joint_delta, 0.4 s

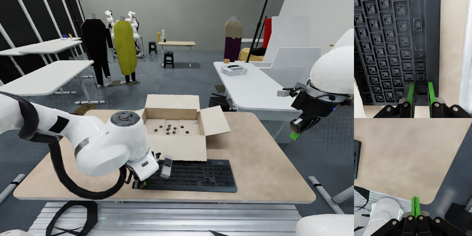R joints -1 -44 -9 -148 -6 104 -24, 314 -474 214, 0 0 -100, 34 -94 0, 0. L joints -36 -17 -19 -159 -3 144 43, 235 109 25, 6 0 -100, -100 3 -6, 23. Camera -53 -23 574, 79 -1 -61, 0 -100 2

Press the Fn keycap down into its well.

R500500500500500500500501 L498488502504496484504507
